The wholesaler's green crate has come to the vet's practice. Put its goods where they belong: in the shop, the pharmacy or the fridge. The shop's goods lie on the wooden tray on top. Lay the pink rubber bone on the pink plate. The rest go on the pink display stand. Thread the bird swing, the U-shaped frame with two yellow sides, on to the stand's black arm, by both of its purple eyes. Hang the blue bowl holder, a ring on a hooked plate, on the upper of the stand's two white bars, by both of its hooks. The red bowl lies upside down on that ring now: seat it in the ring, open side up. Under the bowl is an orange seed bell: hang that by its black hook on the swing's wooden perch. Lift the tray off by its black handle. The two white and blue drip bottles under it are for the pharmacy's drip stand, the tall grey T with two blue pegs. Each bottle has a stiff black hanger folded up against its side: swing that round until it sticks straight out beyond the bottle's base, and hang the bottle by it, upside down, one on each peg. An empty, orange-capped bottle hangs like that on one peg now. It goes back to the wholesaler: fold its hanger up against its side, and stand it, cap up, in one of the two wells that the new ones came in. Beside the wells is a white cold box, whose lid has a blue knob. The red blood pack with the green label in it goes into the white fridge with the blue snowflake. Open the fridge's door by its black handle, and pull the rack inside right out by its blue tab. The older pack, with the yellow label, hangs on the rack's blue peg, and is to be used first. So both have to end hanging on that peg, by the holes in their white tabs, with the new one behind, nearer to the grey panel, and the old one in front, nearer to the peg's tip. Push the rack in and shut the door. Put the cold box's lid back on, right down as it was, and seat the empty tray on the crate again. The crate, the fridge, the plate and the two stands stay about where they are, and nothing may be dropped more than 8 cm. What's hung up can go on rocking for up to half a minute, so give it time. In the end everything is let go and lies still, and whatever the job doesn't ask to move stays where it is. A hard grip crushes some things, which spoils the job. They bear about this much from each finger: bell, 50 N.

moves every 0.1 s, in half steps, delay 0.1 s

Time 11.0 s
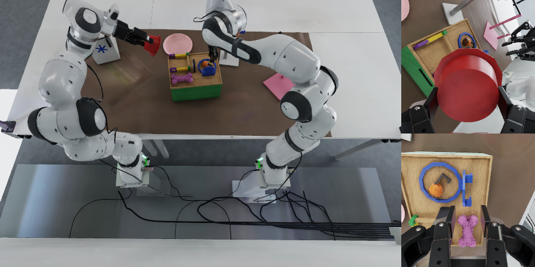C569 R514721441498600497514498401036e592656351 L441702448579562506559429461075e397653324

R496522508504504496500 L493470476507506478490
R498524508504504496500 L491470476507504478490
R500526506506504496500 L491470478507504480490
R500526504506502498500 L493470478507504480490
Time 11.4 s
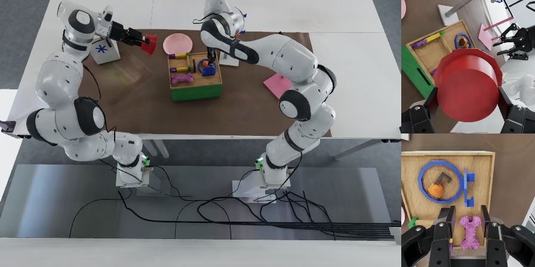C569 R513724442498600497512497401036e592657353 L437701447582557506554426461075e396653324

R500524502506502498500 L495468478509504480490
R502522502 L495468480509504480490
R502520500 L495470480509504480490
R502514500 L499472480507504484490
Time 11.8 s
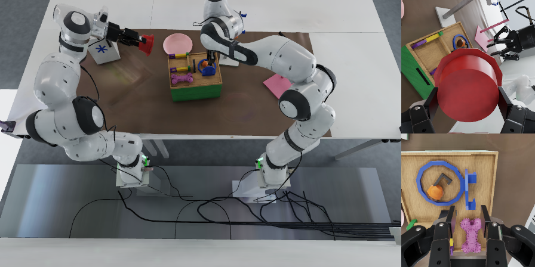C569 R512727443498600498511498401036e591657353 L435700446584554506552424461075e395653324

R502508500 L505474482507504486490
R502504500 L511474484508506488490
R502500502 L513474484508506488490
R504500500 L513474484508504488490
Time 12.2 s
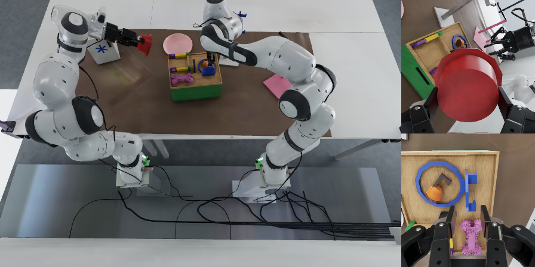C569 R512729443498600498511498401036e591657353 L434700446585552506551423461075e395653324

R504500500 L511474486508504488490
R506498500 L507478486508504490490
R506498500 L504486488506502494490
R506496500 L502492492
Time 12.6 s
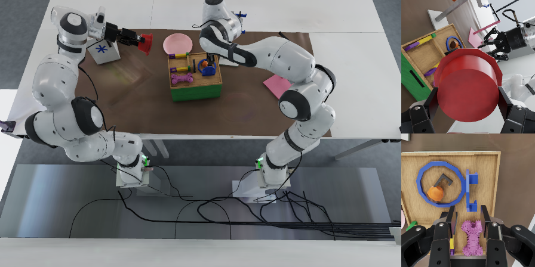C569 R512729443499600499511500401036e591657353 L435697445587549506546422458075e395653323

R506498500 L502498496
R504498500
L502502504
L502502506
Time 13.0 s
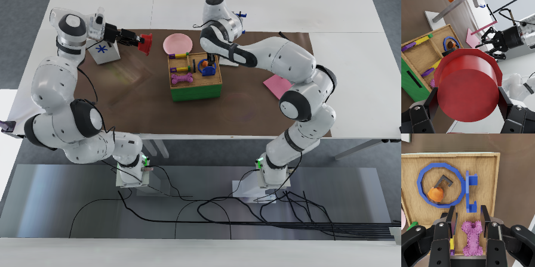C569 R513728443499600500510500401036e592656352 L435696443588547506545422457075e394654321

L500502506
L500502506
L500502506
L500502506
L500502506
L500502506
L500502506
L500502506
L500502506
L502502504
L502502504
